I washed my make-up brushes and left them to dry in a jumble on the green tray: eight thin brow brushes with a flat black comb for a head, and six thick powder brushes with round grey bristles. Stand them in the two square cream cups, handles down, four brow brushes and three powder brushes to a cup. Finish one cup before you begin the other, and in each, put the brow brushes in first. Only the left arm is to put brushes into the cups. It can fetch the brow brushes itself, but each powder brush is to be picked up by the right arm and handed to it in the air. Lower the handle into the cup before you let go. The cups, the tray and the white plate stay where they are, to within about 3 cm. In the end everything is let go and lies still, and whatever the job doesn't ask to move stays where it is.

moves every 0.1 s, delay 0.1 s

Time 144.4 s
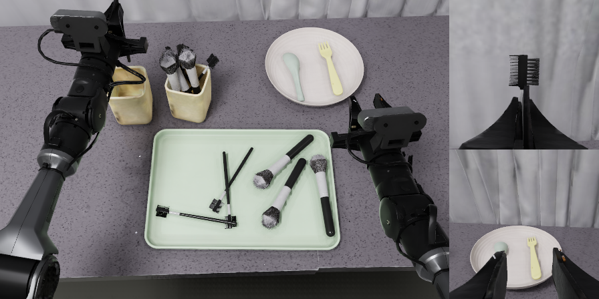C561 R559663356488516598599501512035 L453642402516500599599504484004

L499503501
L499502501
L499502501
L499502501
L499503501
L499502501
L499502500
L500502500
L500503500
L500502500
L501517498
L502531495
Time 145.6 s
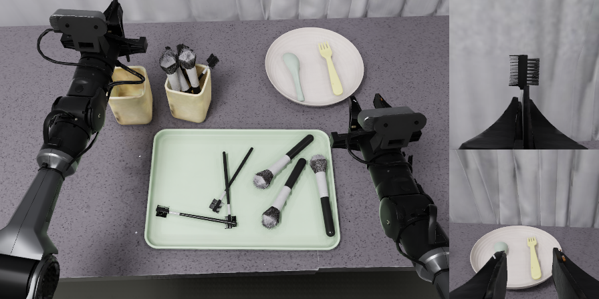C561 R559663356488516598599501512035 L452645401515502599599504485004

L502545492499500500496
L504547490500501500496
L505543489501501500496
L506539490501501500496
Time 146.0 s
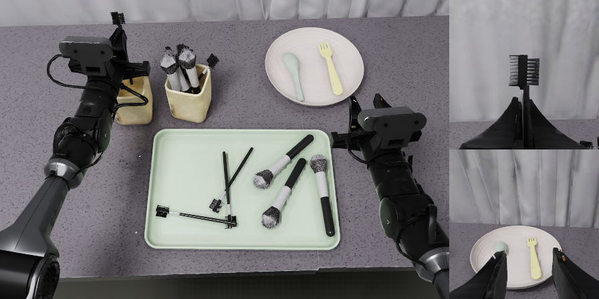C561 R559663356488516598599501512035 L452661399515505599599503485004

L507533492
L506530493
L506523495
L506516496501501500496
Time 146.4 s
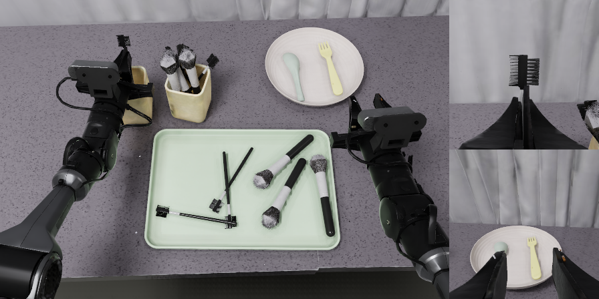C561 R559663356488516598599501512035 L452671396515505599599504485004

L506508498
L505504498
L505503499500501499518
L505502499500501499518
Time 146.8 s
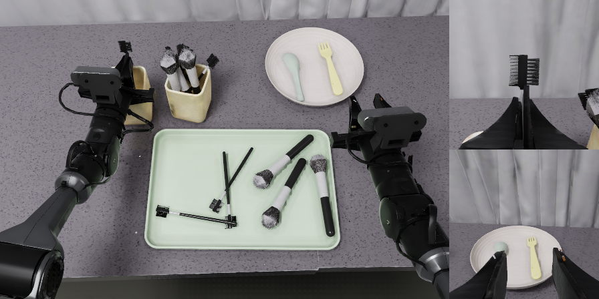C561 R559663356488516598599501512035 L452672396515505599599504485008

L505502499500501500513
L505503499
L504502499
L502502499
